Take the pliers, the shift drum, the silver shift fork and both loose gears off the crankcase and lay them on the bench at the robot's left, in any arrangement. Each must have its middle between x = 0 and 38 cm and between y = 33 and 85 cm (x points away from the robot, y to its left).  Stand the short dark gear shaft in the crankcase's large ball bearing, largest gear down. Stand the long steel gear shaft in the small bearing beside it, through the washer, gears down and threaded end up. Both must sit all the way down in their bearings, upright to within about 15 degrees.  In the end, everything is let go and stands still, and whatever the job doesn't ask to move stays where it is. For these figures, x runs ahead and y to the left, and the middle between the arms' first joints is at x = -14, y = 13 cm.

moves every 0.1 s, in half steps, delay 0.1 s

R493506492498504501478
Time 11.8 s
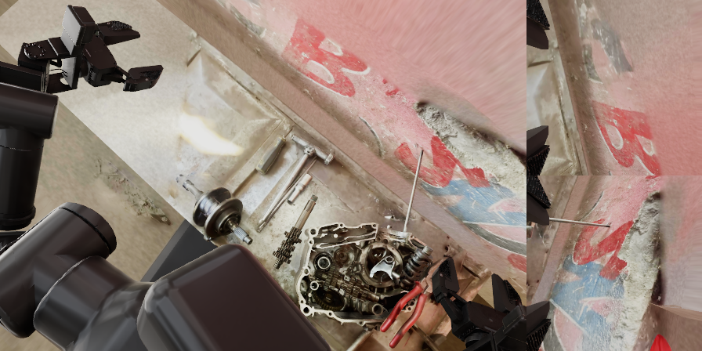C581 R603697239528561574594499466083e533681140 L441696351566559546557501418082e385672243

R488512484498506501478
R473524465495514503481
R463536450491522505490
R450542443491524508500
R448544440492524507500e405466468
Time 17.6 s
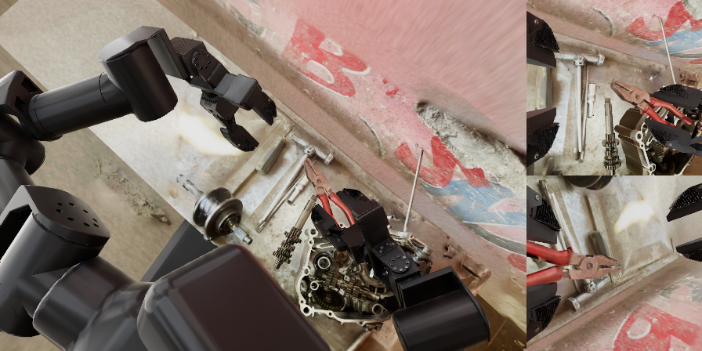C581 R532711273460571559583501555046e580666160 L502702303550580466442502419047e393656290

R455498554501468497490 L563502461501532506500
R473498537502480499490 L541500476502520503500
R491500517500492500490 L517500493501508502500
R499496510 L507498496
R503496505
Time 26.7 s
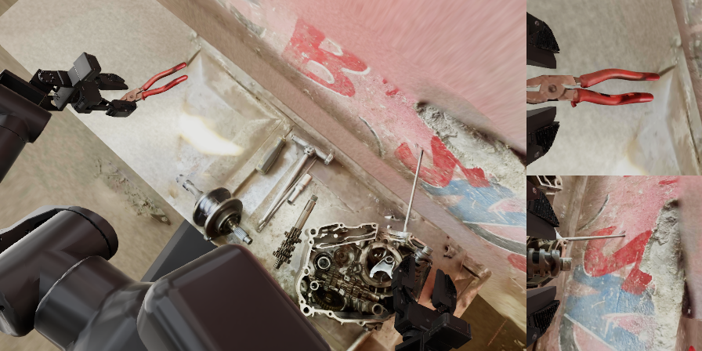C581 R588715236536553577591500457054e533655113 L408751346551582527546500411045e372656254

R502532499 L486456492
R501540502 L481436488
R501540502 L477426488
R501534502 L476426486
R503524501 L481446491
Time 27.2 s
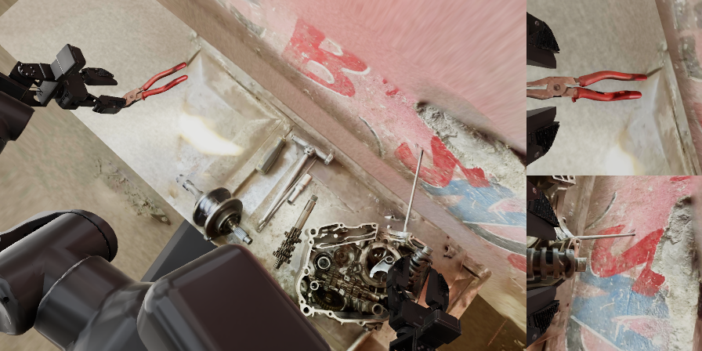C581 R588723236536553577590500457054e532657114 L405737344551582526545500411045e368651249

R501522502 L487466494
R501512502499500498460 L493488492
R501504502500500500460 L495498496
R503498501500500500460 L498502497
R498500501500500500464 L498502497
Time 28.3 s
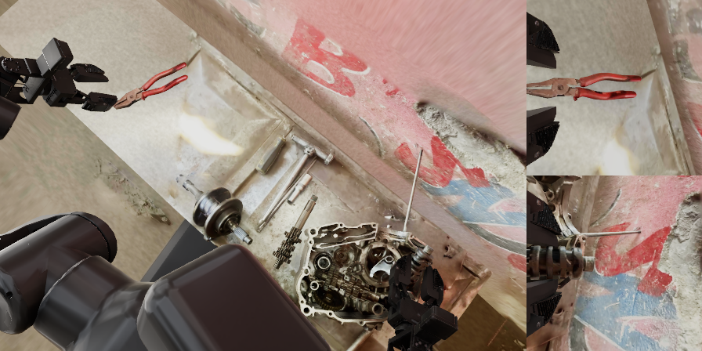C581 R588726236536554576590500457038e533658115 L403731343551582526546500411045e366648246

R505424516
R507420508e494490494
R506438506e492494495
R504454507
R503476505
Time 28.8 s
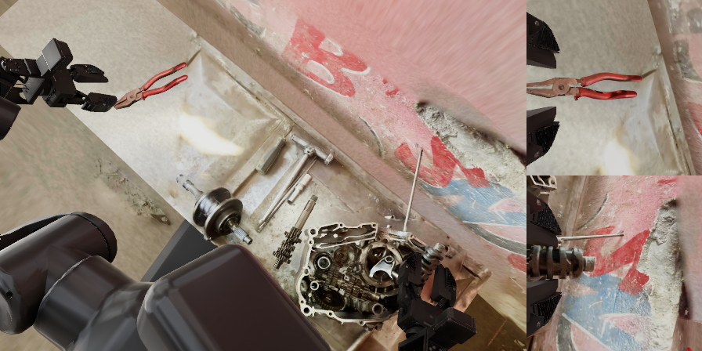C581 R589713238536554576591500458038e533657114 L403731343551582526546500411045e366648246

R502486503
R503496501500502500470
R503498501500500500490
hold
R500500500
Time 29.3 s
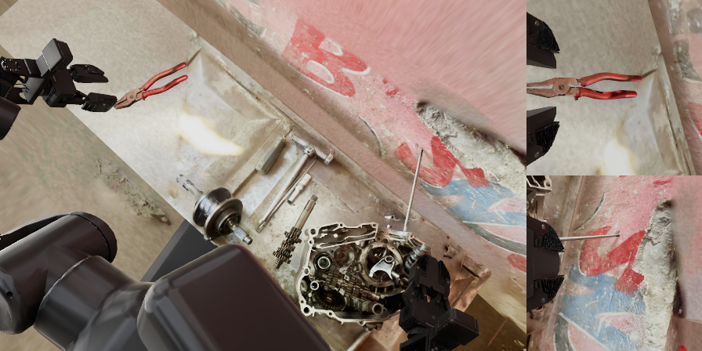C581 R589710239536554576590500457000e533656114 L403731343551582526546500411045e366648246

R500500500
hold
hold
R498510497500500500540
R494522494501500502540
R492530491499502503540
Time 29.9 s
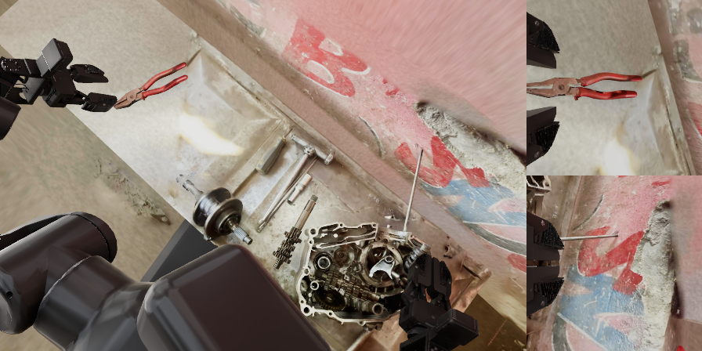C581 R589711239536553577591500458016e533656114 L403731343551582526546500411045e366648246

R491530489499502503528
R496516493500500500517
R498508497500500500509
hold
hold
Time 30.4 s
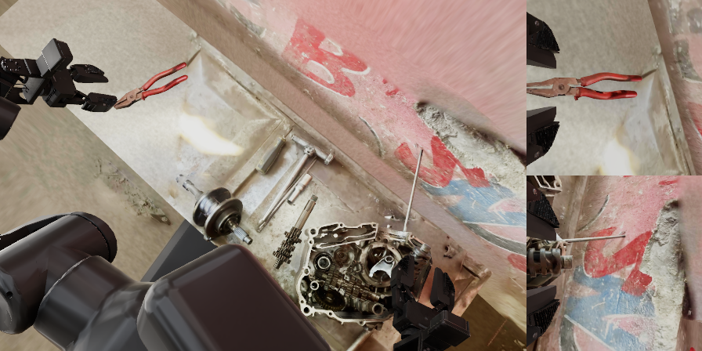C581 R587715237536553577590501457053e531656113 L403731343551582526546500411045e366648246

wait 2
R503508501497500495500
R502512503497502490500
R500526507493502483500
R499538510490504476500
R498542508493502483500
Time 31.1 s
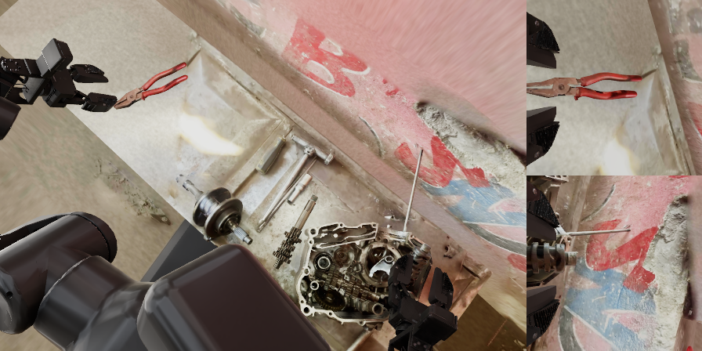C581 R589719237544552573589489455053e531657114 L403731343551582526546500411045e366648246

R492540507497500495500
R503530501
R503526501
R503514501500500500460
R501504502500500500460
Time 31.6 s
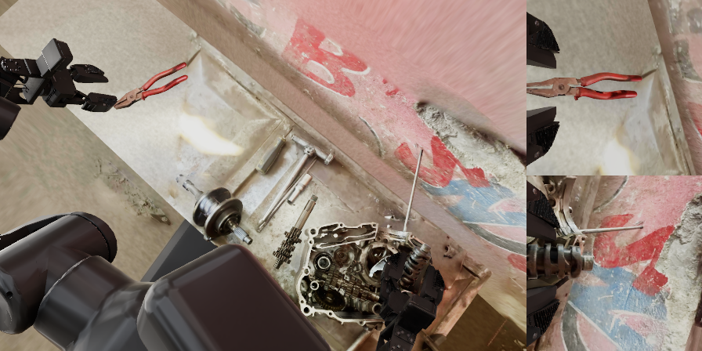C581 R588727238547552572588483455050e532661117 L403731343551582526546500411045e366648246

R501498502500500500460
R499498503500500500463
R501498502500500500463
R501500502500500500463
R501498502
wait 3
R502492508
R503486512
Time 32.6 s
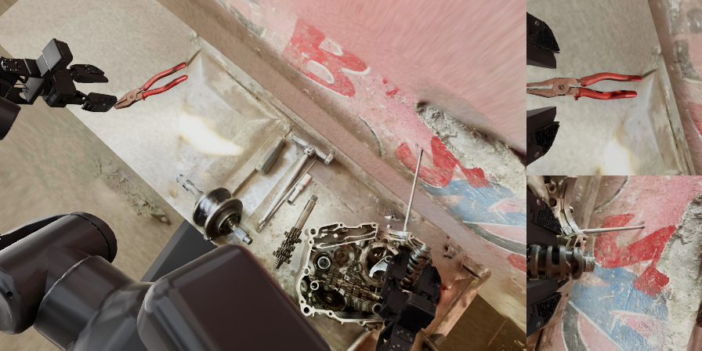C581 R589727238547552571588483455039e532661117 L403731343551582526546500411045e366648246

R505464516
R506446515
R506424515
R505420509
R503436505
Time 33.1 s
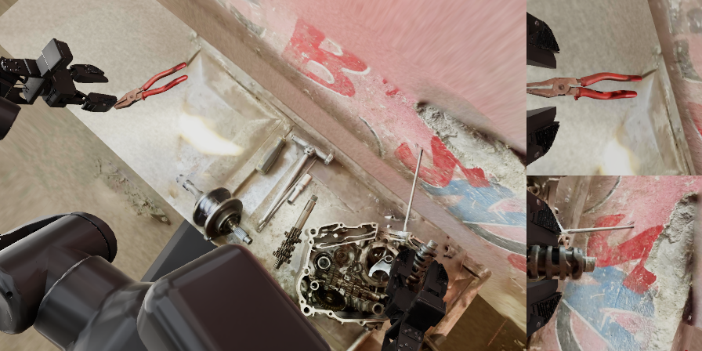C581 R589718240546553571588483455039e533661117 L403731343551582526546500411045e366648246

R505454504
R502476503
R502486503
R502492503
R501492502
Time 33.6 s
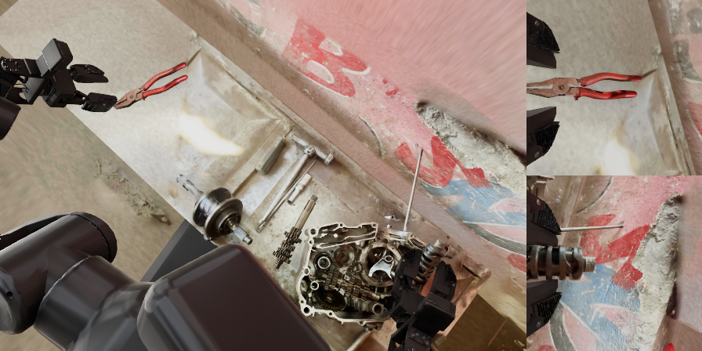C581 R589712240547553571588483455039e534660116 L403731343551582526546500411045e366648246

R501492502
R500492504
R500492504
R500492504
R500492504
R500492504
R500492504
R500492504
R500492504
R495492508502496499490 L511498496500504500509
R492494510500494500490 L522494490500506500509
R477498516497488502490 L550486478500516500507
R467498522494482501490 L571482467500524500500
R453496535494474501490 L594474459500530500500
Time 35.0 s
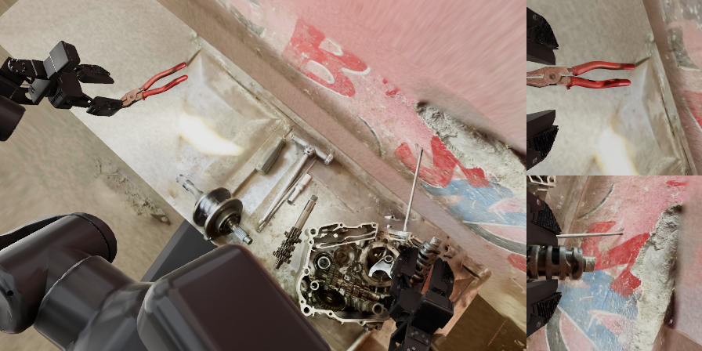C581 R586711242542554573590483461039e537659117 L409729340553582522539500408052e366647246

R443496541492470502490 L608472450500534500500
R434496546490466503490 L615470446502538499500
R430494551490462503490 L615472444500538500500
R430494551492462502490 L615472446500538500500
R430494551492462502490 L617470447502538499500
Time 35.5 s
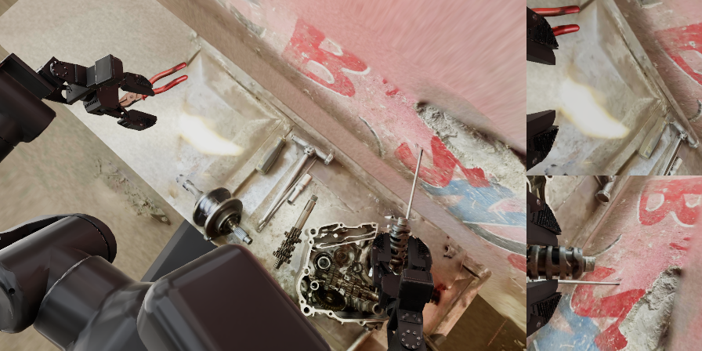C581 R571711252519561577598483489039e552661123 L437722327558581506510500401053e365644251

R427496550490462503490 L616468448502538499500
R428494552490462503490 L616468448502538499500
R431496552490462503490 L617468447502538499500
R433498551490462503490 L617468447500538500500
R433498551489462502490 L616466448500538500500
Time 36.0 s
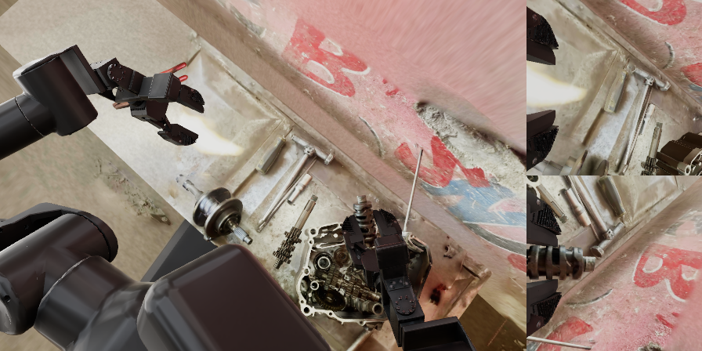C581 R552711264490568572596488524039e569665140 L466715313557581487478500402053e368640267

R432498550489462502490 L607470453501536497500
R461496532494478501490 L566480470502524499500
R461498532494478501490 L546486480502518503500e534534531
R474504520494486501490 L550486482503516501500e533580509
R459498533495478503490 L592468467501526495500
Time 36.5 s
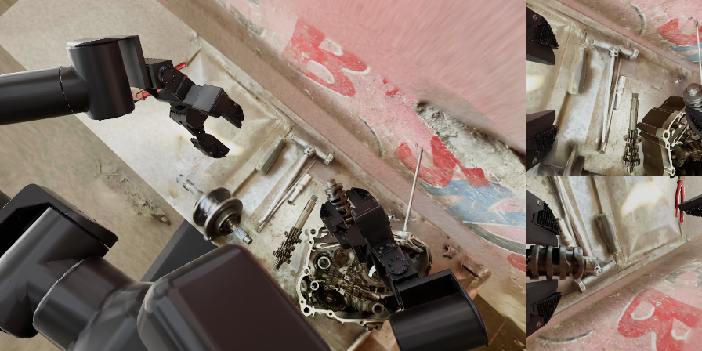C581 R538710273472573562587493549039e579667161 L485710303552581473456499410053e379635288

R449502535492472502490 L608464459502532496500
R440498544492468502490 L628460453503536494500
R454500536491474501490 L612464457504532495500
R466500529493480500490 L594472466503528498500
R479500519496486500490 L562480480502518499500
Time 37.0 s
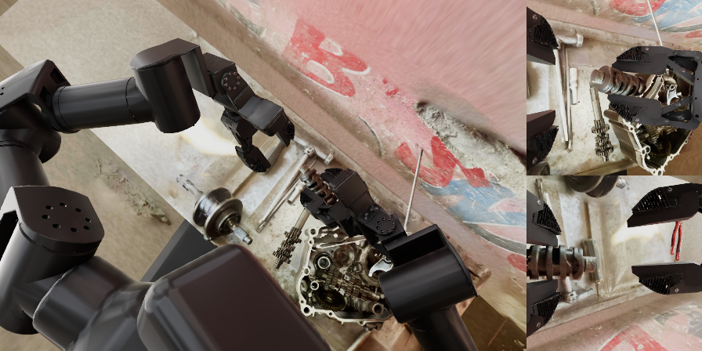C581 R525710281457576549574499568039e583666178 L509703292544580460433500426053e400655295

R487502513498492501490 L541488490502512499500
R497502506 L518496499
R499502503e505492509 L507498500
R499500503e507492508
R504500502
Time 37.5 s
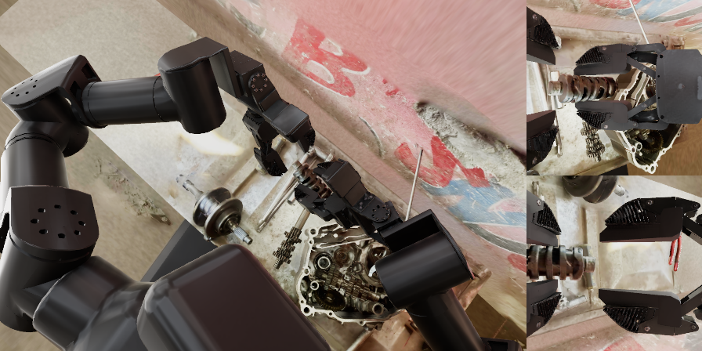C581 R522710283454576546570500571039e584664184 L516701289542580457428501431053e410657299

R504500502
hold
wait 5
L504508495
L508514490
L517524481
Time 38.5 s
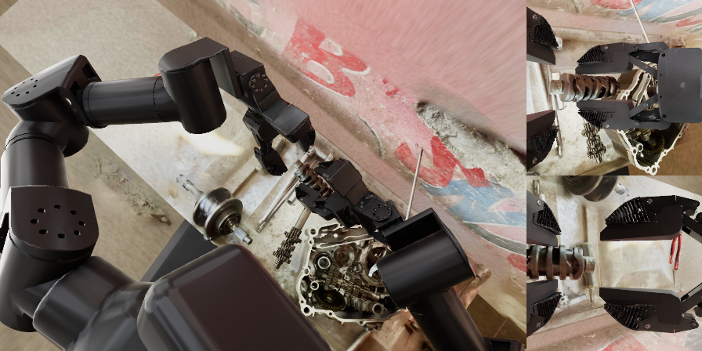C581 R523710283454576546570500571039e584664184 L517702289542581458428501431053e410658299

L519530477500498500500
L516528476
L514522480
L509512488500500500460
L501506495500500500460
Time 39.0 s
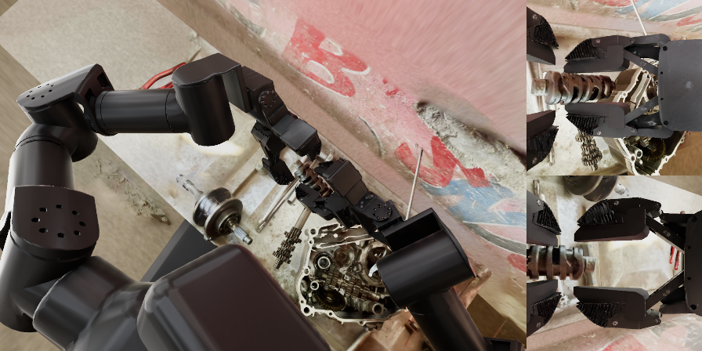C581 R523710283454576546570500571039e584664184 L521707286542581459428502430050e413661297

L501500497499500498460
L502500499499500498462
L501500497500500500461
L501500497500500500461
hold
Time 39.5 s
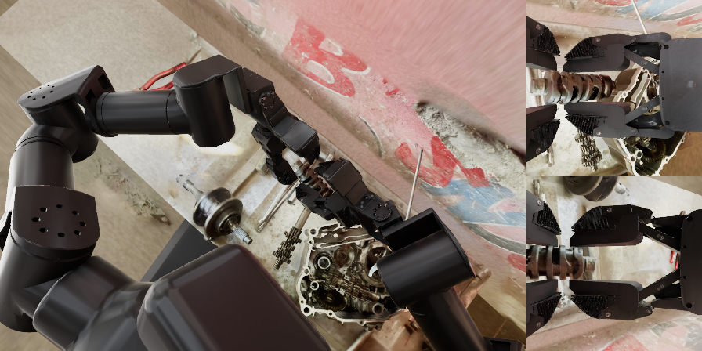C581 R523710283454576545570500571039e584664184 L521708285542581459428502430039e413661297

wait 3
R500500500500500500517
R500500500500500500517
R500500500500500500515
R499504498499500498508
R499504498
hold
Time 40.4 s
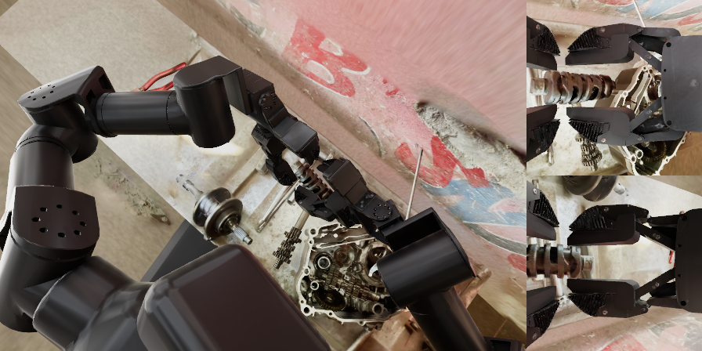C581 R523710283454576546570499571054e584664184 L520708285542581459429501430039e413661297

hold
hold
R504496495 L492498510
R508488493 L482500517
R515474486 L454506541500496500490
R521464481 L434510557500492500490
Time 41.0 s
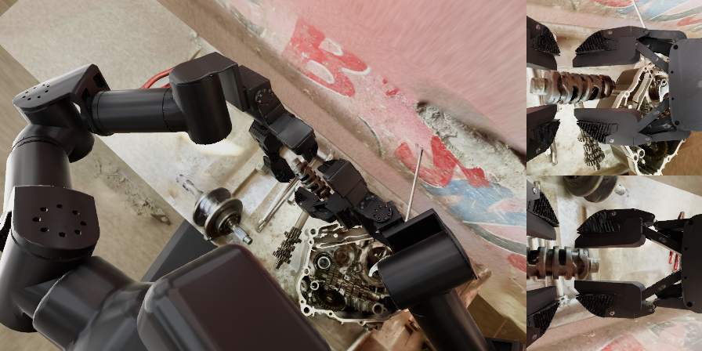C581 R523709282454577545570499571054e585663184 L518708287543580459428502430039e409659296

R534460471496498498500 L409526570499478498490
R540464462495496496500 L397536570497470495490
R553480455492494491517 L384548564492464495490
R556496446489490490517e539438463 L382552560494462494490
R562516440487488487514e538434459 L378556560495460496490e415410462
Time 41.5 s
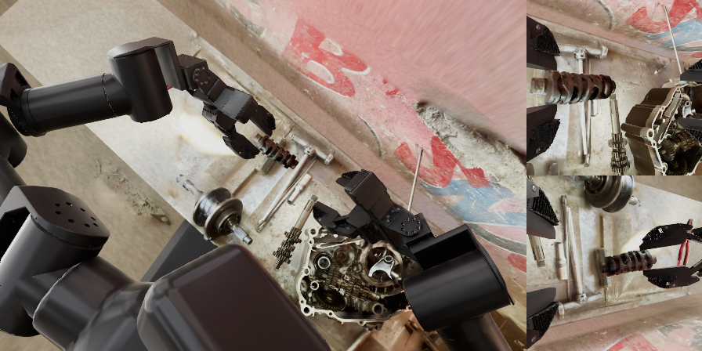C581 R533702273456580540567500574061e591655178 L496714304556577468446505416039e387646290

R566530435484488484506 L378556558494460497490e441400479
R564538432484488484500 L380556557492460495490
R565538434484488484500 L383554550494464497490
R537524457488492491500 L419542529494478501490
R537524457488492491500 L411546529494478501490
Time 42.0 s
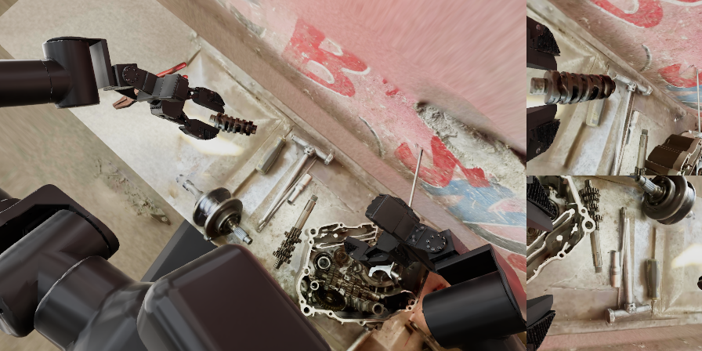C581 R549709257463590525559502580071e598641168 L471725319569571487477505403039e378620291

R555532444486488488500 L402546546494466494490
R571540431484488484500 L388554561495462496490
R568540430482488485500 L396550556497466495490
R564538432482488485500 L423548543497472495490
R562536436482490485500 L440548533498480497490
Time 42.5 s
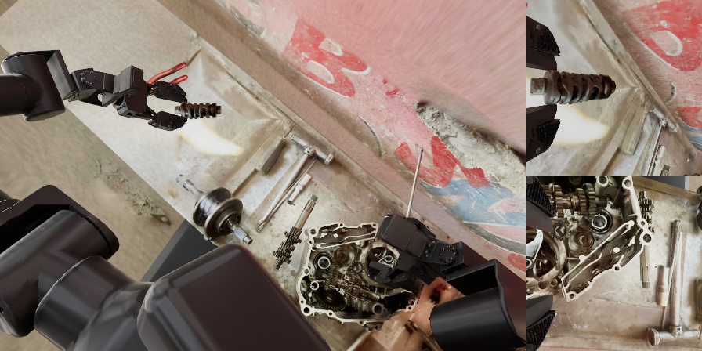C581 R563716243473596510550506586071e599634162 L448736331573568503503501400039e376624288

R549530446486492488500 L469544523501490497490
R541526455489494490500 L484542521
R528516469492496495500 L496534516
R518510480494498497500 L496528514
R511504491 L499514510502498499515
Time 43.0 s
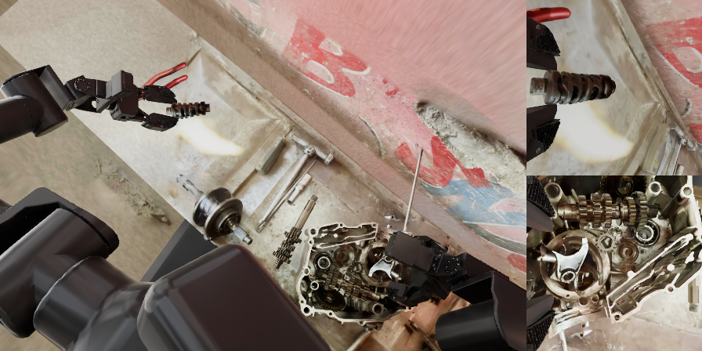C581 R573722232481598499545510589071e598631157 L441748334574567507509500400039e373640278

R504504495 L500504504500498500515
L497502502500500500514
L496502500498500501508
L496504500
L495504499
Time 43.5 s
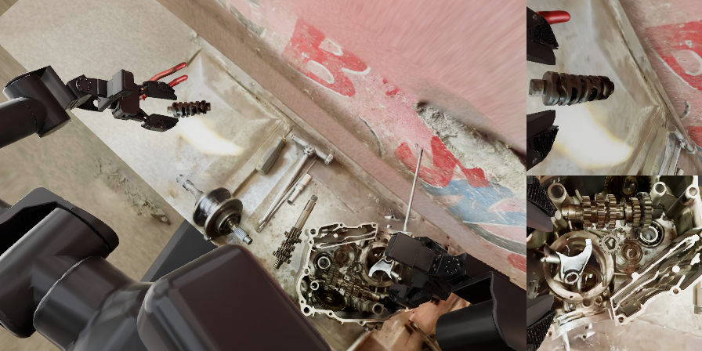C581 R574723232482598498545510589071e598631157 L441748335574566507510500400053e374643277

L496502498
L496502498
L495504499
L495504499
L495504499
L495504499
L495504499
L495504499
L495504499
L496504500
L496502500
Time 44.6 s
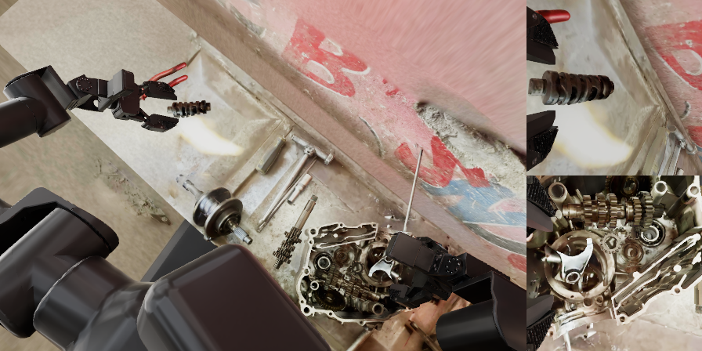C581 R574723232482598498545510589071e598631157 L441748335574567507510500400053e374643277

hold
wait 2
R497510499 L495490499
R496520500 L492482498
R488540500500502500500 L485458497
R484552500 L476438495
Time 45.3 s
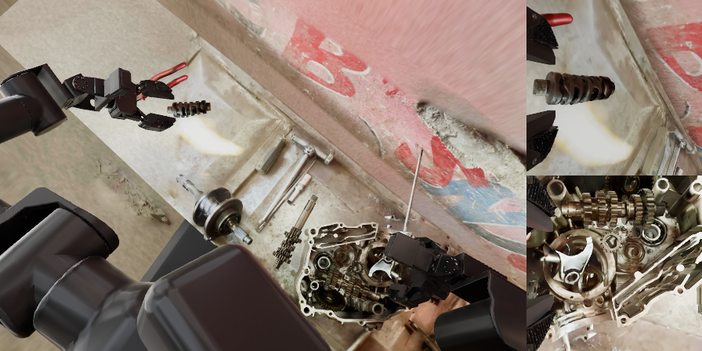C581 R574725232482598498546510588071e598632158 L440745335574567507510500401053e374638280

R485548495 L471432494
R490540494498502501500 L469440486
R493530500 L472464480498504504500
R493526500 L475480482
R496514500500500500460 L487492489
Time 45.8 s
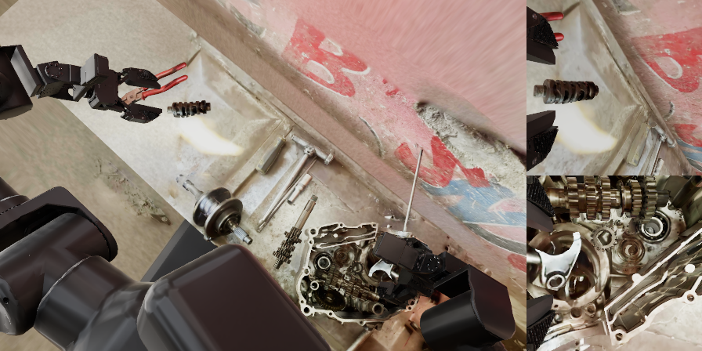C581 R571735231482598498547511588071e598637160 L434730335574566508510501400053e380616294

R497506499500500500460 L497496499
R498500501501500502460
R498500501501500502460
R498500501500500500460
R498500501500500500460
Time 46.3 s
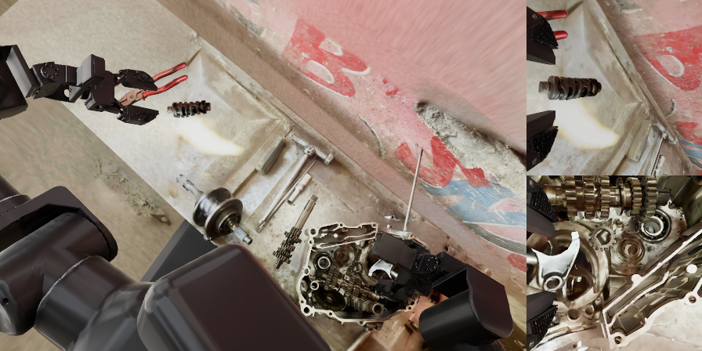C581 R571736231482598498547511588062e597637160 L433729334574567507509500400053e381614295

R500492500
R500484500
R504464502
R508448505
R511440507
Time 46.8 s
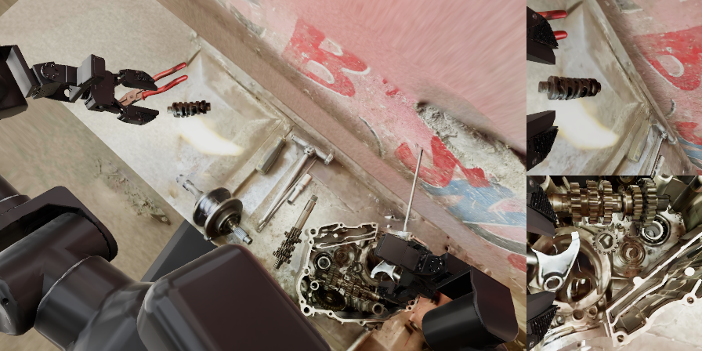C581 R572732231481598497547511588062e598636159 L433729334574567507509501400053e381614295

R510440508
R507454508
R504468507
R499484503
R498492504
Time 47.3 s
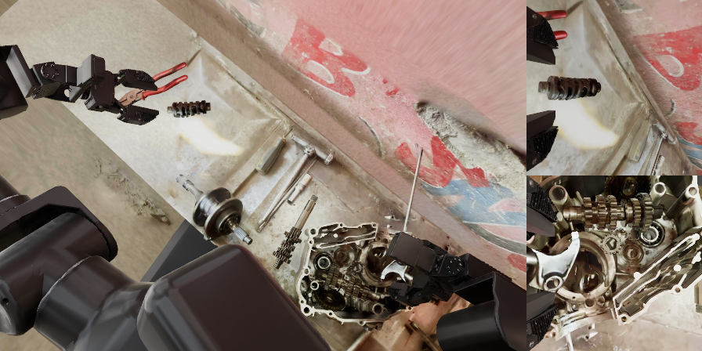C581 R574722231482598498547511588062e598631157 L433729334574567507509501400053e381614295

R497498502
R497498502
R497498502
R497498502
R497498502
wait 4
R492498510501502502490
R485494518504504502490
R465488544508508505490
R451484563510510508490
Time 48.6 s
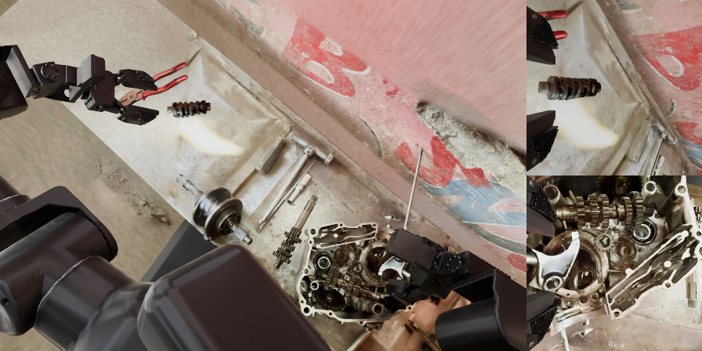C581 R571720234480598500549510587062e598633160 L433729334574567507509501400053e381614295

R433480583514512512490
R428478594515516514490
R422482600516516516490
R424486600516518516490
R425496597515518514490
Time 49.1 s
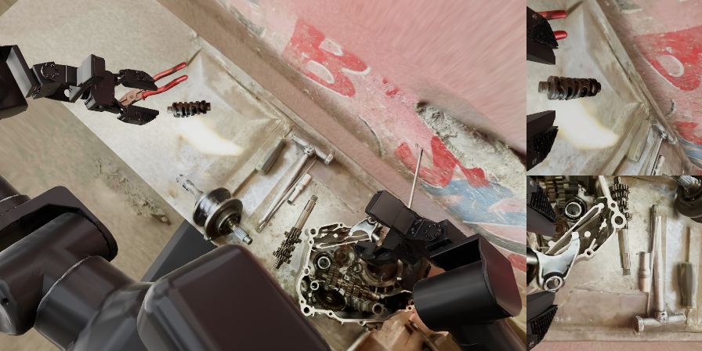C581 R553716257470594515558506581062e596644174 L433729334574567507509501400053e381614295

R423502598515518514490e451584566
R421512595514516515490e442586562
R423520594514518515490
R425528593512518516490
R425534593512516516490
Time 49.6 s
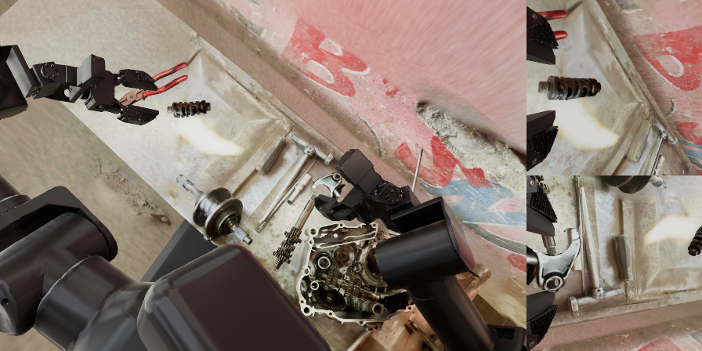C581 R533717282462586533569503572062e584663190 L433729334574567507509501400053e381614295

R428542594513516513490
R425544593513518513490
R423546590511516514490
R423546590511516514490
R429548588511516514490
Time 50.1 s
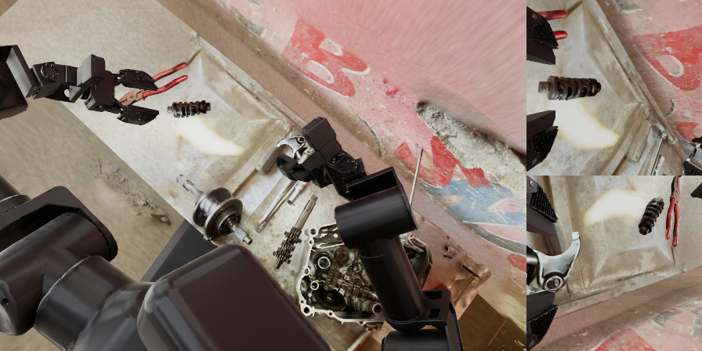C581 R514725307458576550578503562062e564676201 L433729334574567507509501400053e381614295

R430550586511516514490
R442552571507514512490
R447552559505510509490e453500535
R465552544503508505490e473494530
R474552531
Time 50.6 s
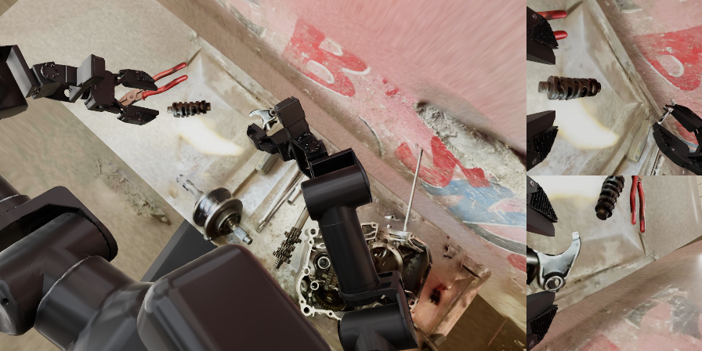C581 R498735327456566561584507553062e547680209 L433729334574567507509501400053e381614295

R482550520
R487550513
R492544507
R497536506
R499520503502500499514
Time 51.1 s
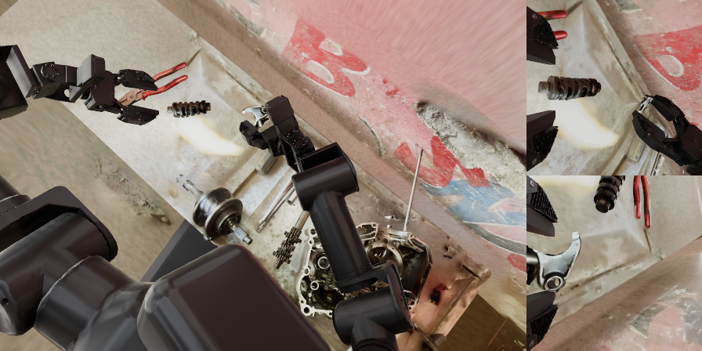C581 R493746331456565562585508552062e544678215 L433729334574567507509501400053e381614295

R503510501501500497512
R501506497499500498510
R501506497499500498505
R502504499
R501504497
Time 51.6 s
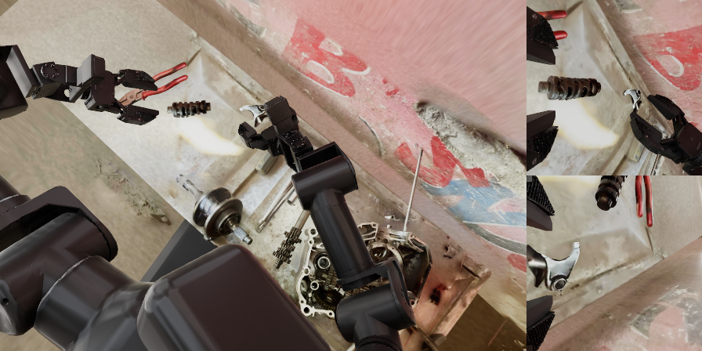C581 R493747332457565562585507552073e545677216 L433729334574567507509501400053e381614295

R501504497
R501504497
R499504498
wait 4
R505492492
R509478488498502501500
R519450473494506501500
R526428461491508501500
R535418445491512501500e551500465
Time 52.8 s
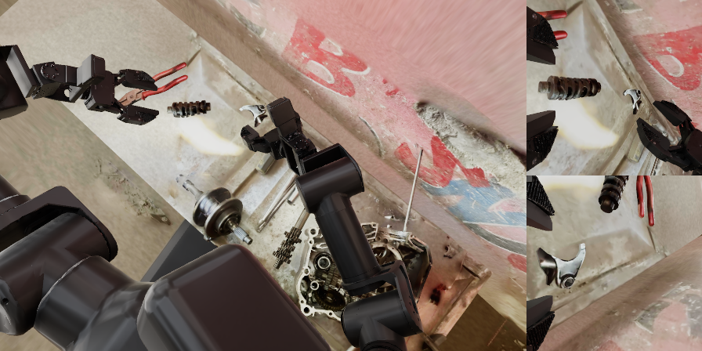C581 R496742327459568560587508549073e549677213 L433729334574567507509501400053e381614295

R543422431487516501500e544504460
R556440409482520497474
R559446403480526498474
R562458392478528499478
R566458391477530500490e484522456
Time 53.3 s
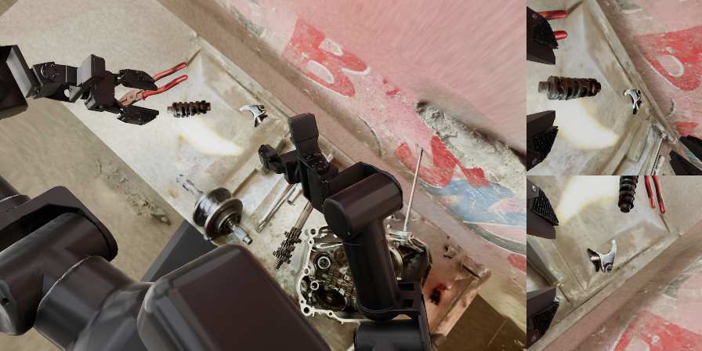C581 R509727306472579554594512531053e554681203 L433729334574567507509501400053e381614295

R563458391477530500500e519506461
R585462380472534496500e558492452
R600460358467540496500e590478428
R610458340462544495500e625456405
R614466326461544493500e649430391
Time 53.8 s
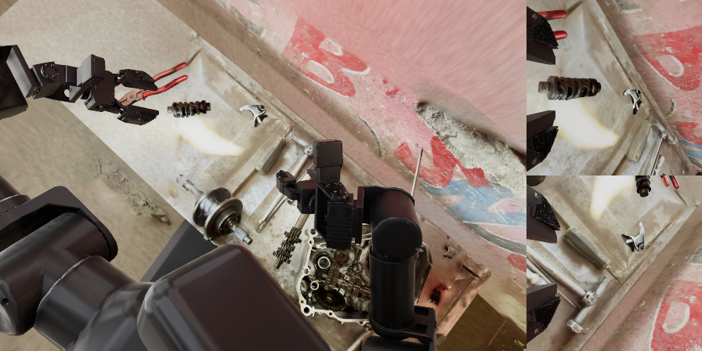C581 R520720285481586547598516509048e559681193 L433729334574567507509501400053e381614295

R607474328460540491500e651408386
R583490361471530489500
R554498391482524492500
R552512395483524494500e541438408
R554520399485522495500
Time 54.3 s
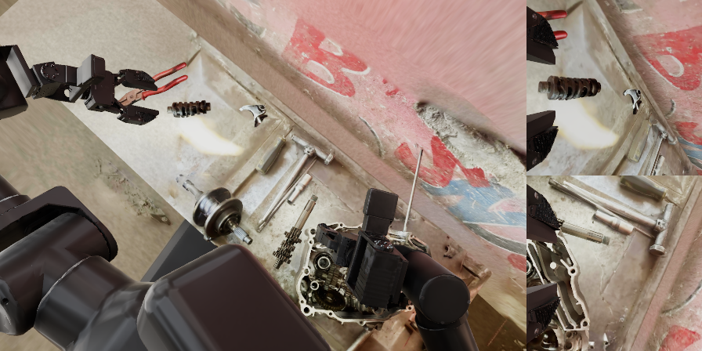C581 R543716251499596526596508475048e583664168 L433729334574567507509501400053e381614295

R547526407488520495500
R544528414490518494500
R529518439492512495500e522438455
R516512460494508497500e522448478
R506504483
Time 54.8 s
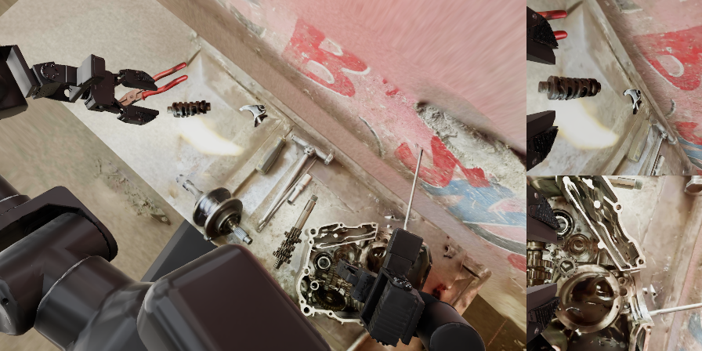C581 R553722231507598516592500460048e589650151 L433729334574567507509501400053e381614295

R501500495
hold
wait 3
R499510503
R500520504
R501538506
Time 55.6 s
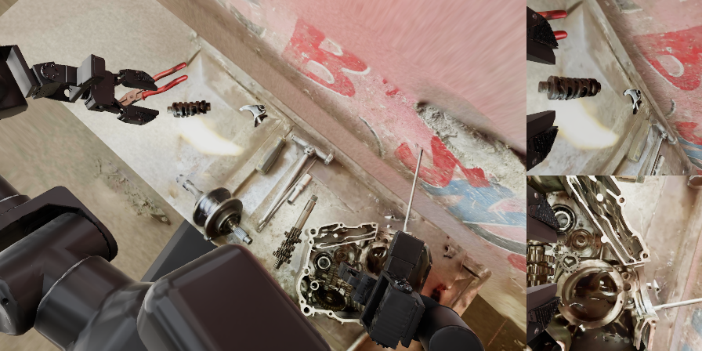C581 R554723230508598516591500459048e590648151 L433729334574567507509501400053e381614295

R501552506
R499550503
R500542500e498508508
R500532500e502502508
R504524502
